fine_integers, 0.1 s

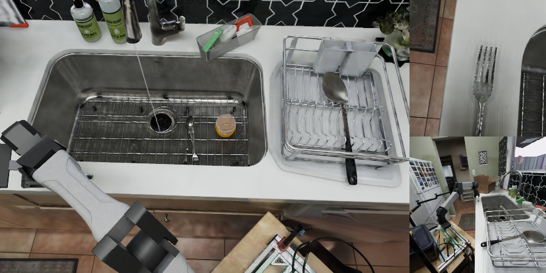R 584 90 280, 43 26 -87, 76 -62 19, 31. Camera 150 0 1001, 33 -31 -89, -69 -73 0
58437,8955,28001,-26785,-13515,-7967,3115

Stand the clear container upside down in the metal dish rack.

58241,8180,30937,-26746,-12973,-9117,3087
